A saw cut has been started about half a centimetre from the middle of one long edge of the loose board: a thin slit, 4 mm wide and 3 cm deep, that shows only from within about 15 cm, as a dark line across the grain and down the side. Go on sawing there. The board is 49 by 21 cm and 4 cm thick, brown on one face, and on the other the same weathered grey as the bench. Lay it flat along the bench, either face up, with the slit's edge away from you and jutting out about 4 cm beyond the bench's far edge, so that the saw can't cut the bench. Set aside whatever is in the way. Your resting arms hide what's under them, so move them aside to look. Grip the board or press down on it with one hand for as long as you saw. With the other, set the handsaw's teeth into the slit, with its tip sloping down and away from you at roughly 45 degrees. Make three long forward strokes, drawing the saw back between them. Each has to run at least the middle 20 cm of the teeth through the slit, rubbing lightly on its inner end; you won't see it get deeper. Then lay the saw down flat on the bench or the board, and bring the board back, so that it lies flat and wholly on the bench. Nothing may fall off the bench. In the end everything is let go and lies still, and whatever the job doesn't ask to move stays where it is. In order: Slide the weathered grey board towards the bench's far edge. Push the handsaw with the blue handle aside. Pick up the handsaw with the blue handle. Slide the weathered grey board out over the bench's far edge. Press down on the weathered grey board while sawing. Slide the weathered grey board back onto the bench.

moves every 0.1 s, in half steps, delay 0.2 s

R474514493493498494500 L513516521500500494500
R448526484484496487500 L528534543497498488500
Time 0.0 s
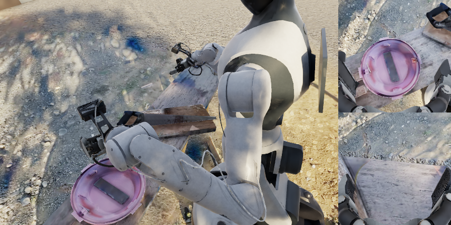C542 R501665526421555526533503594121e613663480 L445629362446556562576501565121e544638314

R444520484485496489500 L530536544497500488500e525478477
R442518484486498491500 L531536546497502488500e525466464
R437526482482498488500 L536544546493500483500
R429528479481496484500 L539546555495500483500
R452512487488496492500e450488526 L526528537498502490500e506474478
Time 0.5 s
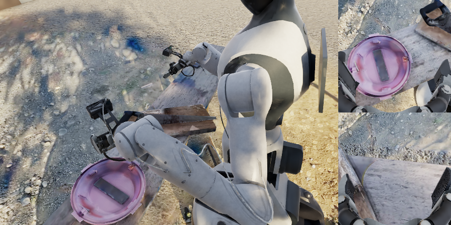C542 R489673522428567516532512594121e601663484 L451638372451563560574494567121e547635311

R455512485488496492495e457486526 L525528535498502490500e504466473
R453526484486496486495 L532540541495500487500
R442528478483496485500 L537544554496500484500
R459514484488498492500 L526528537498502490500
R468514478487498490484 L523526536499502492500e488480486
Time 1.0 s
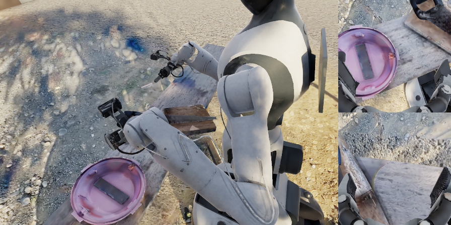C542 R476679518436576504531521593117e587660488 L458647382458570558572487568121e547630307

R468524470484498487484e461480522 L529532545497500488500e481476484
R461528462481496486489e456476524 L540544553493502483500
R477518481489496489500 L527528535496502491500
R484518476489498489474 L527524535499502492495
R484524461484496487474 L534532542497498488495
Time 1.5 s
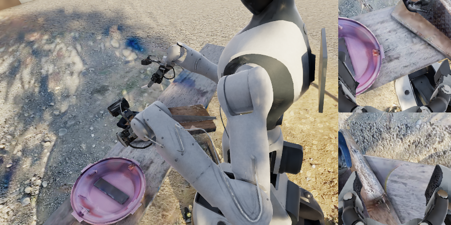C542 R469685511444582493531529590101e576655491 L465654392465575557571482568121e543627305

R482530449481494484483 L544540551497500486500
R486516471487498490500e481484516 L529524534499502492500
R489516468487498490468e486486519 L532524530499502492491
R495526465488496486468 L538530536497500488491
R496532452483496483479 L552538544498502484493
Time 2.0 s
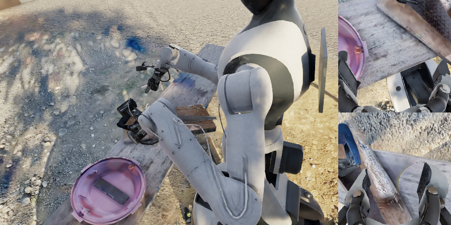C542 R466690502453586481533537587065e570651491 L472661401471578555568476570114e538627306

R495518465488498492495 L533522530499502492500
R494516468488498492470 L536522526499500492486
R495522461485498489471e479480513 L545530532498500490486
R493526451483496485481e473474513 L558536537499502486491
R497520477494496490500 L536522526499500492500
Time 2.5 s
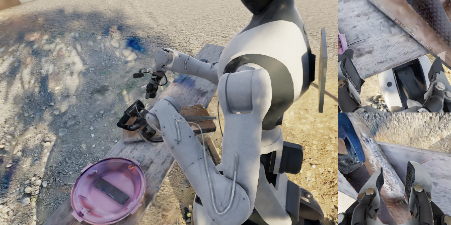C542 R465696491463587467535546582017e565648492 L483670408479582553564471571096e535629308

R498506494 L539520523499500492483
R497498499 L552526527500500489483
L565534532499500486488
Re503494518 L540520520499500492500
Re503494523 L541518522499502492482
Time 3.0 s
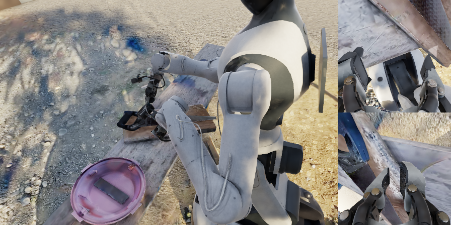C542 R465699489467588464536546581015e563646494 L495677415487585551560466572079e534632311

R502502510 L549526526498500490482
R500500506 L565534532499500486488
L540522520501500491500
L540522520501500491482
Re504494520 L550528523498498490483
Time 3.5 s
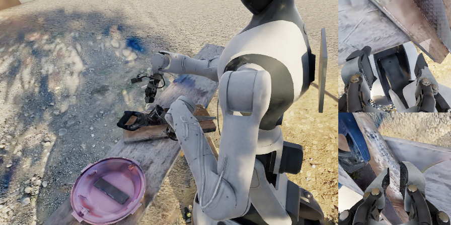C542 R465699488467587464535547581015e563645496 L506683420494586550557462572062e536637315

Re504492522 L566534530499500486488
R502502510 L543520522498502490500
R500502506 L540522520499500492482
L546526525499498492483
L557530525499500487488
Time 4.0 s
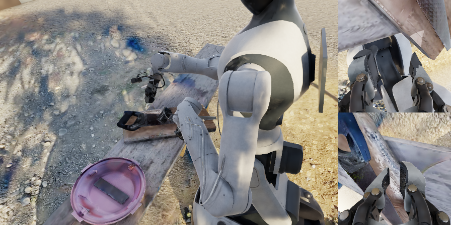C542 R465699488467587464535547581015e564644499 L516689425500587549554459574039e538642320

Re503494518 L542522520498500490500
Re504492522 L532518515499500492485
R503502507 L527514515500500494486e522516517
R502500506 L525514514500500496490e524514516
L524512512500500494500
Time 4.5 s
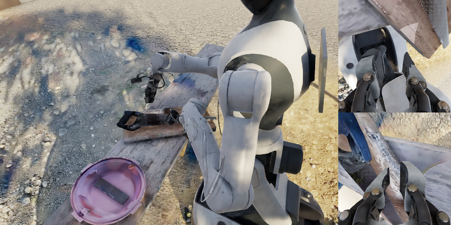C542 R465699488467587464535547581015e564643501 L526695430507588548550456574016e541646324

L518510508
L513506506
Re502492516 L511506506
Re501490519 L510506504499500498500
R500502506 L510506504499500496500e519508510
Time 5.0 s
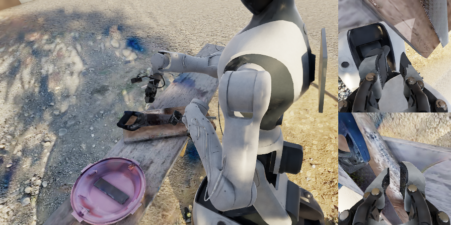C542 R465699487467587463535548581015e564643502 L530697432509588547549455574014e545648326

L510506504e519508510
L509504505
L503502503
hold
hold
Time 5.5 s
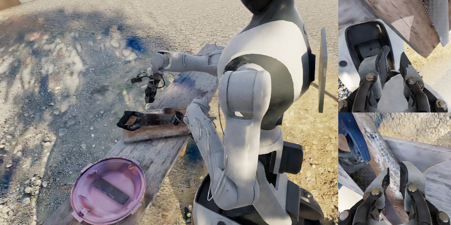C542 R465699488467587464535546581015e564642503 L532698432511588547548454575014e547649328

hold
R501522497 L501524504
R500546496 L500546504
R505562491 L503560503
R506566489 L503560503
R507546484 L504544509
R508528477 L501524514
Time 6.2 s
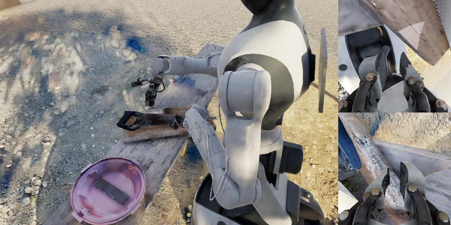C542 R465709488466587465535546581015e564643501 L532708434510588547548454575014e549650329

R506512476 L497508520
R506506476 L494502522
R503502480 L501500523
R498502479 L507498523
R494502474 L515498526
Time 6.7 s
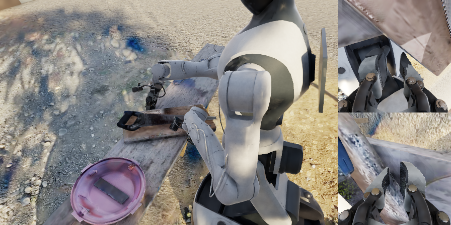C542 R466712485467588465536546581014e564644499 L532712438510588547548454575014e549652334

R493502471 L520496533
R491502462 L526494543e518514534
R488502460 L527494547e520516539
R488500453 L529492557
R489500451 L532494563
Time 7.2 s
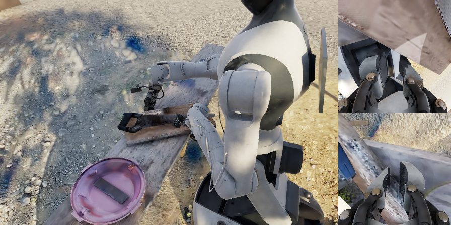C542 R463712481466588466536546581013e562644497 L536712444510588546548455576012e551655341

R491500445 L529494568
R493502445 L523494568
R499502442 L514494568e521512563
R502502441 L510492569e524508566
R500500500500500500500 L500500500500500500500
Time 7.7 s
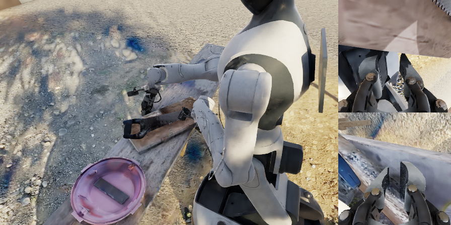C542 R460712472466588466536546581015e559643493 L543712455512588546548455575014e553658351

R500500500 L500500500500500500500
L504502520
R498498494 L502502506
hold
R504500499 L496494510503500501500
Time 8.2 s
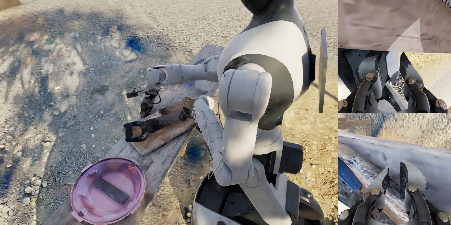C542 R460712470466588466536546581015e559643492 L544713456512589545547455576014e552658351

R508502499497498499500 L492488523507500501500
R508504493 L495488530
R506506487 L496490532e518504529
R504504479 L498492538e522504539
R504506468 L499494541
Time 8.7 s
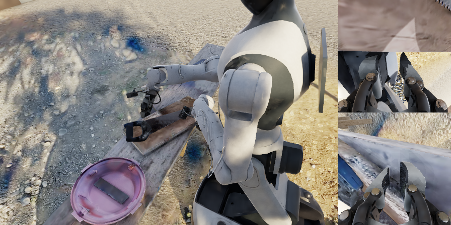C542 R459711470466587466536546581015e559643491 L544712460512588546548454575014e553659355

R510506455 L500494549
R512506448 L496492555
R513506458 L492492540
R512506476e505508491 L488494520e495500515
R512506476 L489496522e501500519
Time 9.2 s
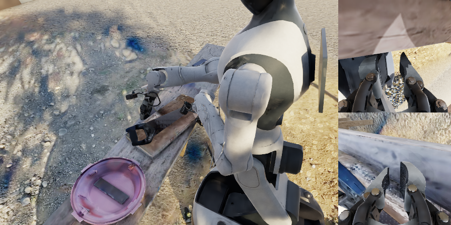C542 R459711464465587466536546581015e559644489 L546712469513588546547453575014e555660363

R513506469 L488494530
R516506465 L487492533
R515506468 L484492530
R512508476 L484494519
R513508478 L483494517
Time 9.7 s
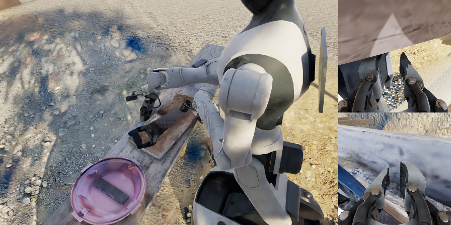C542 R460711461465587466536546581015e560645488 L547712474513588546547453575014e555660368

R513508478 L483494517
R514508475 L483494517
R514508475 L483494517
R516508474 L483494517
R515508479e507506495 L482494514e488500509
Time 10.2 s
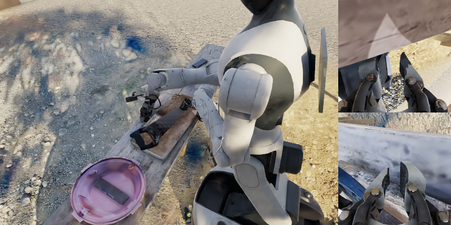C542 R460711459465587466536546581015e560646487 L546712477513588546548453575014e555659371

R515510479 L481494512
R514510481 L482496509
R513510484 L481496507
R513510484 L483496507
R513510484 L483496507
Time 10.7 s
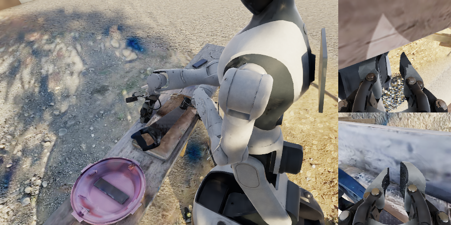C542 R460711458465587466536546581015e560645488 L546712478514588546548453575014e554659372

R513510484 L483496507
R514510486 L483496507
R514510486 L483496507
R514510486 L483496507
R514510486 L483496507
R514510486e501494523 L483494505
R514510486e494480550 L483494505
R513510495e488466561 L483496505
R511510506e485458560 L483496505
R511510506e480452553 L483496505
R511510506e477448546 L483496505
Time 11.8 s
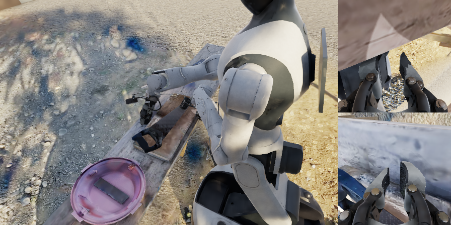C542 R460711455465586464536548580015e558640496 L546712478513588546548453574014e554659372

R511508506e474442538 L483496505
R511508506e473440530 L483496505
R511508506504496499500e470436521 L483496505
R510508504e468434513 L483496505
R510508504506496498500e466434501 L483496505
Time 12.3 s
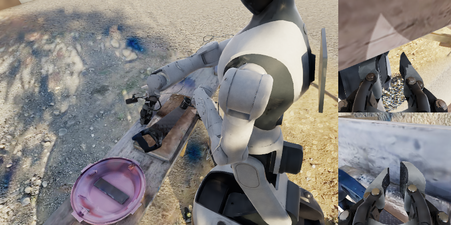C542 R460711456465586463537549579014e551626504 L546712478513588546548453574014e554659372

R510508503506496498500e471446492 L483496505
R509506501504496499500 L483496505
R508506499 L483496505
R509504494 L484496504
R509504494 L484496504
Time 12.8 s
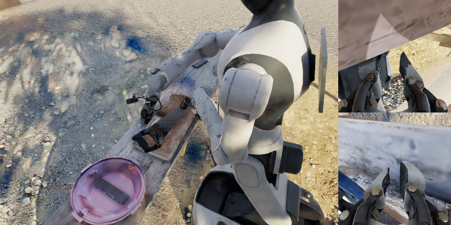C542 R461711457465587465536547581014e546616505 L546712478513588546548453574014e554659372

R508504493 L484496504
R508504493 L484496504
R507504495 L484496504
R507504495 L484496504
R509504494 L483496505
R508504493 L484496504
R508504493 L484496504
R506504493 L484496504
R506504493 L484496504
R508504493 L484496504
R509504494 L484496504
R509504494 L484496504
R508504493 L484496504
R497490499 L485482478
R485478506 L484468450
